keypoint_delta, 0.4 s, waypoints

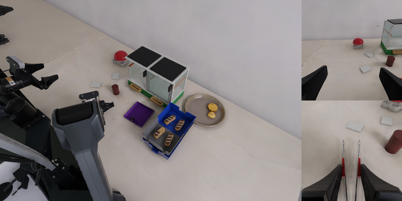R -271 661 504, -28 57 77, 94 0 34, 34. L -463 501 567, 56 25 79, 79 9 -60, 100. Camera 698, 0 78 63, 100 0 0

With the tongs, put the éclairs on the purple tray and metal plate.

R548430499531527493527533473 L500500500500500500500500500
